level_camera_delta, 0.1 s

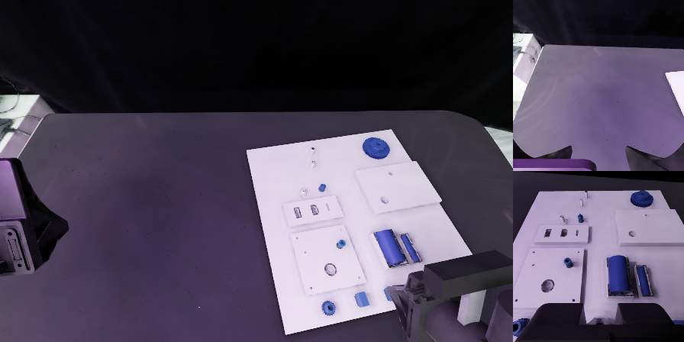R 235 457 57, -15 64 76, 98 1 19, 6. L -258 277 97, -8 68 73, 100 2 9, 73. Camera 491, 1 84 55, 100 -1 0

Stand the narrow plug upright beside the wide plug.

R500500500500500500516 L500500500500500500501
